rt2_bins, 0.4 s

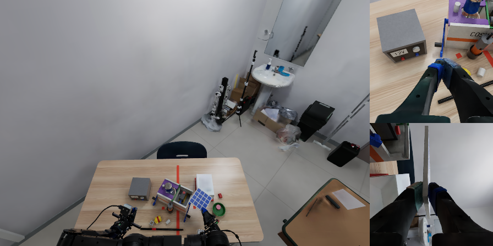R 225 -157 161, 89 46 6, -4 -6 100, 5. L 212 226 247, 78 -34 -53, -40 -92 0, 0. Camera -86 -20 1222, 70 -3 -71, -3 -100 2

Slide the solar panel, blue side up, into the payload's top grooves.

0 124 131 102 109 140 164 255 128 128 128 128 128 128 255
